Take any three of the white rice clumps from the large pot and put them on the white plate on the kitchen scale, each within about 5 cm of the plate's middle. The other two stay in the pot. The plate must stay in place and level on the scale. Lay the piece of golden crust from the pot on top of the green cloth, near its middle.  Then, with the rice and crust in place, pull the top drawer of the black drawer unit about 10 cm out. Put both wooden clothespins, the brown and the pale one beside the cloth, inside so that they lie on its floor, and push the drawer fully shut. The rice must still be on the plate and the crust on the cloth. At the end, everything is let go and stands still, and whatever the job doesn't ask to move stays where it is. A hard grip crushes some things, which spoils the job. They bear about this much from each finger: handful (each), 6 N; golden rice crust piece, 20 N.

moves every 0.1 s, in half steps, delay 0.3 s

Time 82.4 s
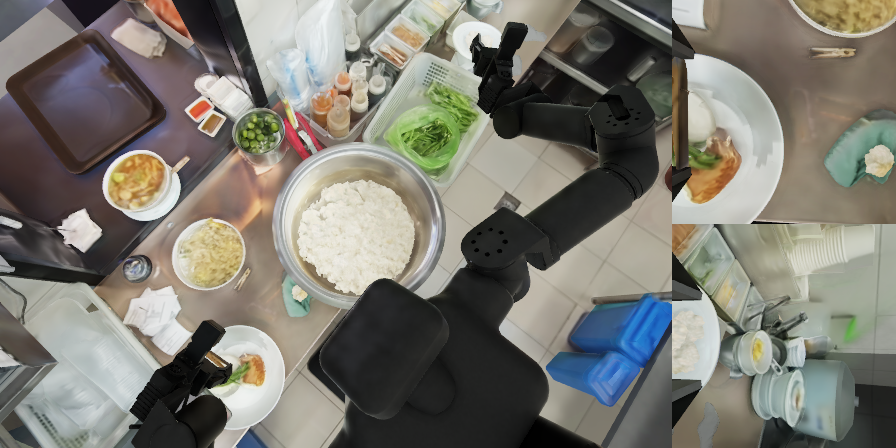C575 R605699436516527595599500483060e626637321 L425721224510598516582501442078e441671139

L478502436488506505500e535502467
L472508429487504506500
L474516432490500504500
L474516440493502504500
L476514452494502502500
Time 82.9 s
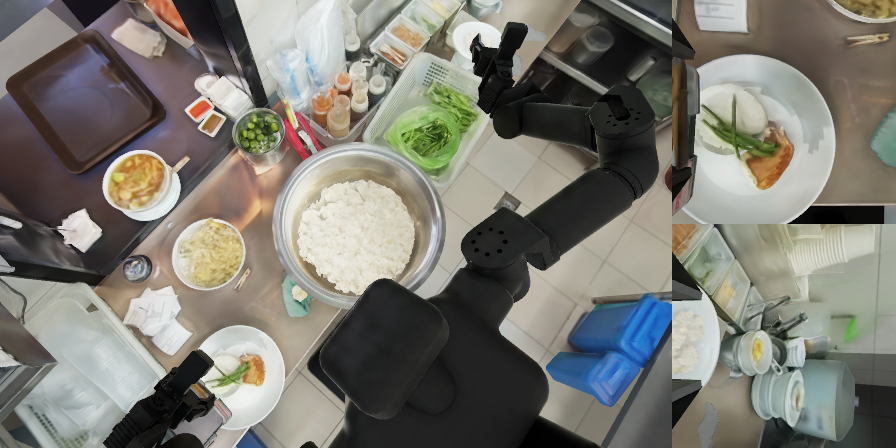C575 R605699436516527595599500483060e626637321 L419717209505600508577501436078e447662128

L480510462494500502500e518492484
L489506478e506480489
L491506481497500503500
L490506480497502503500
L487504479
